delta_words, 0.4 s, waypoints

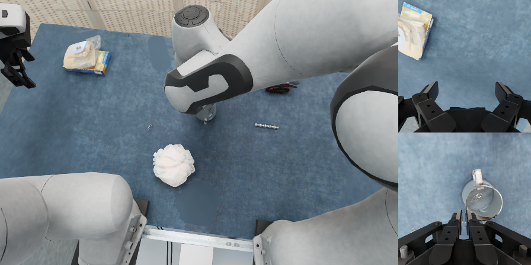R -16 707 393, 0 100 0, 97 0 -23, 7. L -466 595 412, 0 100 0, 27 0 -96, 85. Camera 815, 0 93 36, 100 0 0

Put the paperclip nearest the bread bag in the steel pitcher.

R right 21 up 5 away 3 cw 3 close 6 L open 1
